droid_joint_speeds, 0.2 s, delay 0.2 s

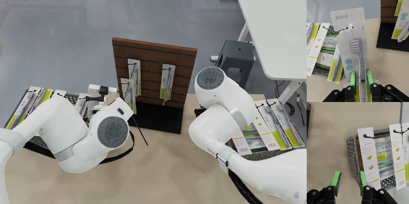R joints 11 8 10 -103 -25 115 34, 616 -271 206, 26 -31 -91, -5 -95 31, 34. L joints -31 -2 -2 -116 43 127 -57, 581 170 239, 56 27 -79, 13 -96 -24, 21. Camera 146 5 956, 59 -4 -81, -2 -100 3

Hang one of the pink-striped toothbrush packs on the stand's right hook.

[-0.29, 0.22, -0.20, 0.43, 0.48, -0.49, -0.97, 0.57, 0.01, 0.03, -0.24, -0.27, 1.56, 0.62, -1.58, 1.00]
